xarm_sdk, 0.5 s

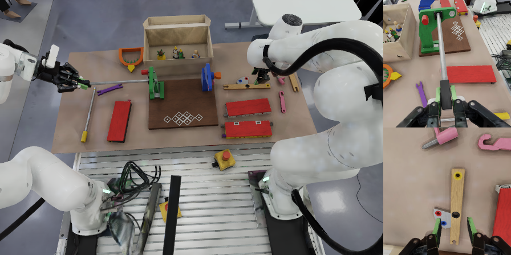R 457 -357 72, 8 10 -99, -100 -5 -8, 51. L 397 386 176, -2 -77 -64, -100 2 0, 17. Camera -193 -21 939, 43 -2 -90, -7 -100 -1
right.set_servo_cartesian([457.2, -356.9, 71.7, -175.1, 5.5, -86.5])
right.set_gripper_position(519)
left.set_servo_cartesian([396.5, 386.5, 176.2, 179.8, -50.2, -91.1])
left.set_gripper_position(173)

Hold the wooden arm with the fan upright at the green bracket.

right.set_servo_cartesian([456.6, -369.0, 71.1, -179.8, -0.3, -91.7])
right.set_gripper_position(515)
left.set_servo_cartesian([396.7, 386.4, 176.3, 179.8, -50.2, -91.0])
left.set_gripper_position(2)
